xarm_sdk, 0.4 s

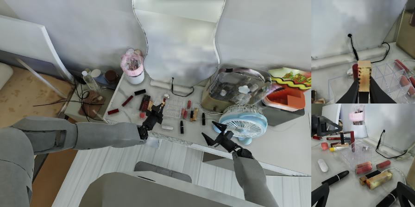R 430 -157 95, 49 87 -6, 87 -49 0, 89. L 483 125 117, 94 -29 -18, -29 -96 0, 14. Base. Head 15 66. Camera 142 72 931, 39 10 -92, 26 -96 0
right.set_servo_cartesian([429.7, -157.3, 94.7, 175.6, -86.7, 64.9])
right.set_gripper_position(838)
left.set_servo_cartesian([482.9, 124.7, 117.1, -178.6, -79.9, -18.4])
left.set_gripper_position(136)
base.move(0.0, 0.0, 0.0)
head.move(15.3, 66.1)

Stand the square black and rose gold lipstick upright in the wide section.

right.set_servo_cartesian([429.6, -157.2, 94.7, 175.4, -86.6, 65.1])
right.set_gripper_position(842)
left.set_servo_cartesian([491.1, 128.0, 111.6, -180.6, -80.0, -15.6])
left.set_gripper_position(82)
base.move(-0.3, 0.2, 0.0)
